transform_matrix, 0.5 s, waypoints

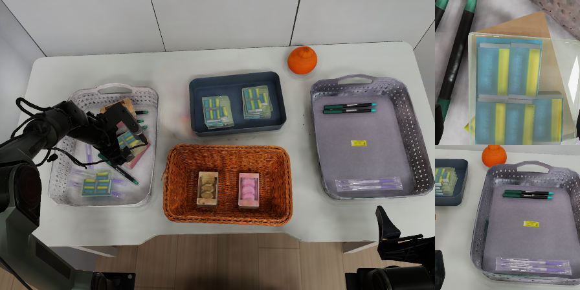R 113 -302 281, 88 2 -48, 4 -100 3, 100. L 359 293 69, 16 -19 -97, -81 -59 -1, 90. Camera -2 1 864, 40 4 -92, -3 -100 -6
right matrix: 0.482 0.038 0.875 0.113 0.048 -0.999 0.017 -0.302 0.875 0.034 -0.484 0.281; gripper: 0.100
left matrix: 0.569 -0.807 0.157 0.359 -0.784 -0.591 -0.191 0.293 0.247 -0.014 -0.969 0.069; gripper: 0.090

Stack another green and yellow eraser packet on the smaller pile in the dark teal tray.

right matrix: 0.482 0.038 0.875 0.113 0.049 -0.999 0.017 -0.302 0.875 0.035 -0.484 0.281
left matrix: 0.560 -0.815 0.145 0.357 -0.790 -0.579 -0.201 0.288 0.248 -0.002 -0.969 0.064; gripper: 0.056
